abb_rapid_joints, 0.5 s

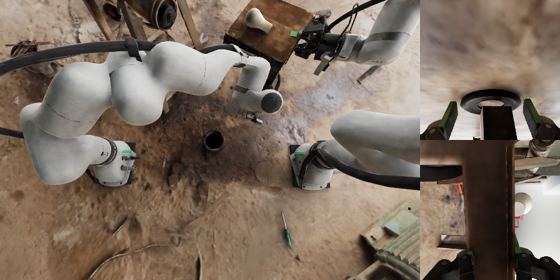R joints -44 -4 34 -153 93 100 124, 443 -306 253, 30 94 -16, 7 15 99, 48. L joints -60 57 -14 -78 59 142 92, 312 -256 6, 47 -18 -87, 37 93 1, 91. Camera -81 2 809, 20 1 -98, 2 -100 -1
T_ROB_R: MoveAbsJ [-43.7,-4.4,33.6,-153.4,93.0,100.2,123.9], vmax, fine, tool0;
T_ROB_R: g_MoveTo 47.7;
T_ROB_L: MoveAbsJ [-60.3,57.0,-14.0,-78.2,59.3,141.8,91.6], vmax, fine, tool0;
T_ROB_L: g_MoveTo 90.8;

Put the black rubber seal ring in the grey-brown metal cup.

T_ROB_R: MoveAbsJ [-42.9,-6.9,34.1,-152.3,93.4,99.5,128.3], vmax, fine, tool0;
T_ROB_R: g_MoveTo 3.3;
